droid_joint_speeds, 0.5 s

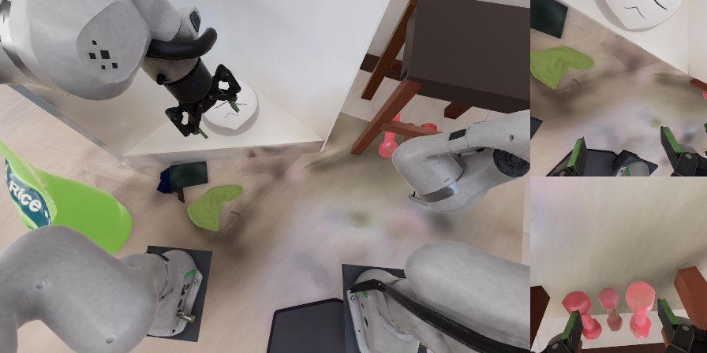R joints -58 17 43 -164 30 200 146, 395 -444 137, 35 -9 -93, 23 97 0, 87. L joints -26 -37 6 -151 -7 120 -61, 345 146 418, 4 -20 -98, 70 -69 17, 87. Camera 63 7 824, 36 6 -93, 9 -100 -3

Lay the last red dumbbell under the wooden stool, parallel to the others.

done
